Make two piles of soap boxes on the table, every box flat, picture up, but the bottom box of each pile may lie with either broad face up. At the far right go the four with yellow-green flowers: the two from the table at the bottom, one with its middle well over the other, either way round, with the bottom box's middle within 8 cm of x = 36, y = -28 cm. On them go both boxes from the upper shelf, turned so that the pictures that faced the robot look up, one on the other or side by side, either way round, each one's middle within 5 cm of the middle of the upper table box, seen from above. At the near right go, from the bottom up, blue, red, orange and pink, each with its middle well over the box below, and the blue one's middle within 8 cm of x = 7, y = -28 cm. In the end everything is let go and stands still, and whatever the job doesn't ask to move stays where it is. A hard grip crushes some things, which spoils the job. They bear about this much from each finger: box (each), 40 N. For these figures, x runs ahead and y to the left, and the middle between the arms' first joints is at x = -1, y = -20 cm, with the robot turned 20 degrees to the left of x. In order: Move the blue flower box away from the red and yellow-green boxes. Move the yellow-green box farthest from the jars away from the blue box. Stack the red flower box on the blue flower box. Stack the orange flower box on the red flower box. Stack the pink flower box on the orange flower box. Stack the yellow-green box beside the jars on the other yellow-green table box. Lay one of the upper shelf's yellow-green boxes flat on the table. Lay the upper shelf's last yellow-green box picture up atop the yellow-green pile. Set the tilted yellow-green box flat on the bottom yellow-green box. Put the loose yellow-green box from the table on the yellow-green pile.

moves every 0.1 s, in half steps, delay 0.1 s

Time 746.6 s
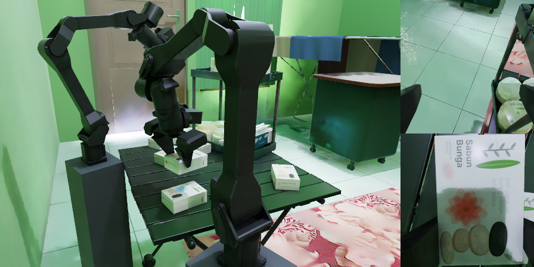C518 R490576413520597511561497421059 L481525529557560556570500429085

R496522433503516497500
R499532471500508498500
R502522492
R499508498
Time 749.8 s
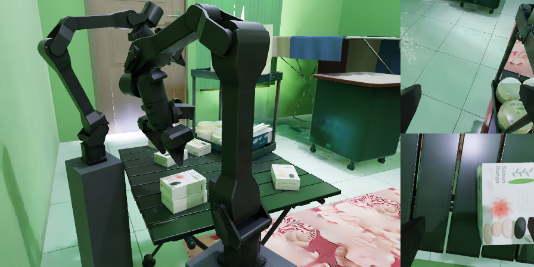C518 R485572414521597508553496415086 L481525529557560556570500429085

R482510631497484505500
R482512631499480506500
R482510630499476506500
R482510630499476506500
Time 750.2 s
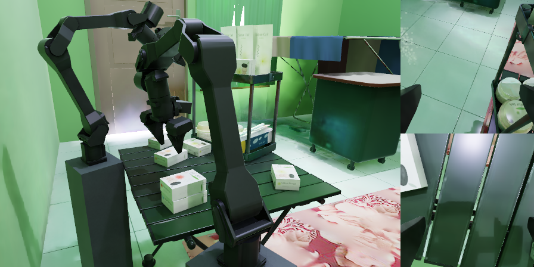C518 R482575440517598508562495422086 L481525529557560556570500429085

R484510622499476504500
R486514614501476504500
R489520576501482502500
R496526542501490502500
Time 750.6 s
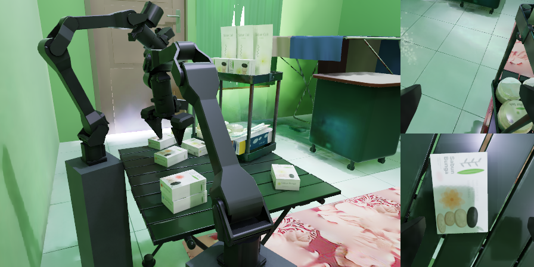C518 R479578463512599509574497433086 L481525529557560556570500429085

R497518514
R499506504
hold
hold
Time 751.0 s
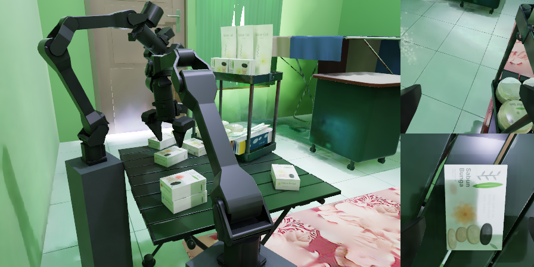C518 R479582466511599509576497435086 L481525529557560556570500429085

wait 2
R500514502
R503530505
R502544507
R501552504
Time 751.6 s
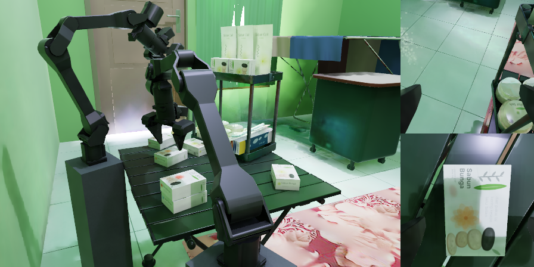C518 R479585466511599509576498435086 L481525529557560556570500429085

R503544505
R501536504
R501518502
R500506502
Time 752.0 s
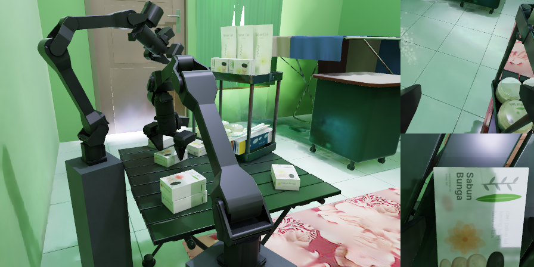C518 R479594467511599509576498435086 L481525529557560556570500429085

hold
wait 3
R500498500500500500494
R500498500500500500494
R500500500500500500487
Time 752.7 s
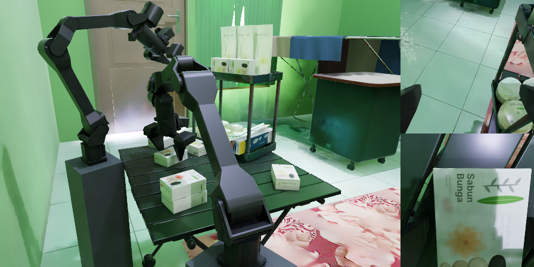C518 R479594467511599509576498435079 L481525529557560556570500429085

R500500500500500500487
R500500500500500500487
R500500500500500500487
R500500500500500500494
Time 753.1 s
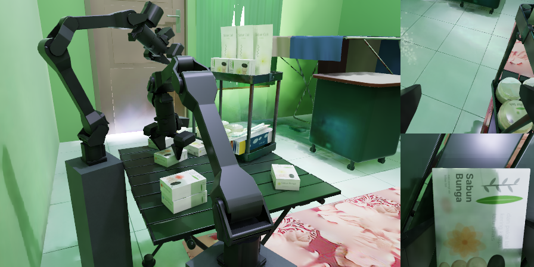C518 R479594467511599509576498435061 L481525529557560556570500429085

R502500500500500500487
R502500500500500500494
R500500500500500500494
R500500500500500500494
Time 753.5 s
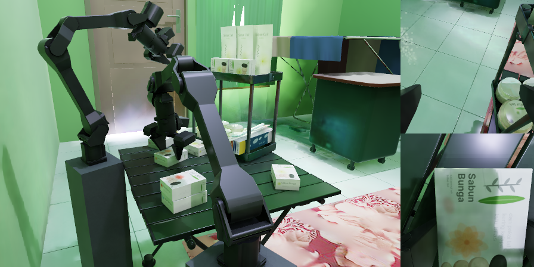C518 R479594467511599509576498435058 L481525529557560556570500429085

R500500500500500500504
R500484498
R500466500
R501436494
R503414486
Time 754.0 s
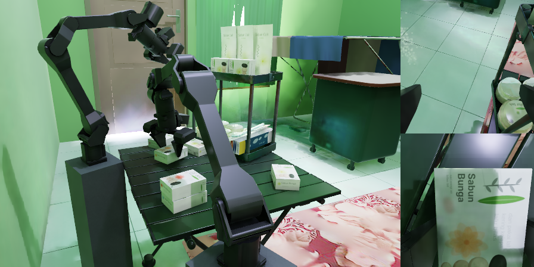C518 R479590467511599509576497435058 L481525529557560556570500429085

R512430443500510500500
R522454402500518502500
R526476379498522501500
R527480377500520500500
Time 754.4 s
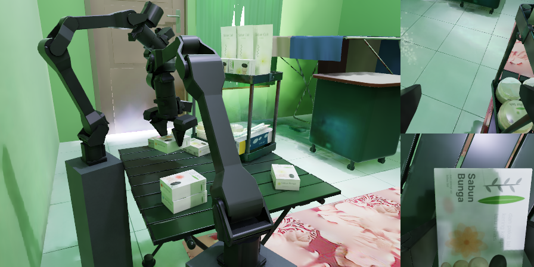C518 R482577454512599508571497429058 L481525529557560556570500429085

R527480375500520500500
R527484375500518502500
R529482375500516502500
R529480375498514500500
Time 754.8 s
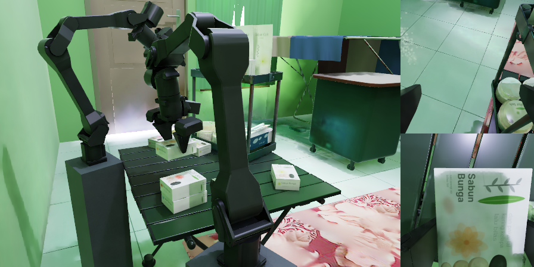C518 R488572429512599506561497421058 L481525529557560556570500429085

R525488383498510500500
R526496389500508500500
R516514428
R508528469
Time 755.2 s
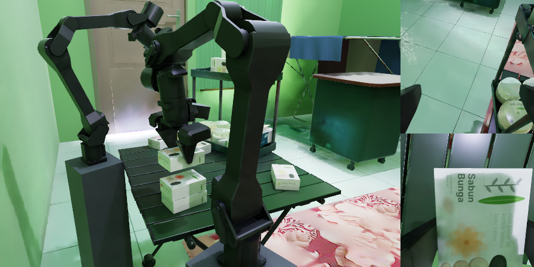C518 R493570406513599505555497417058 L481525529557560556570500429085

R502520492
R500506498
hold
hold
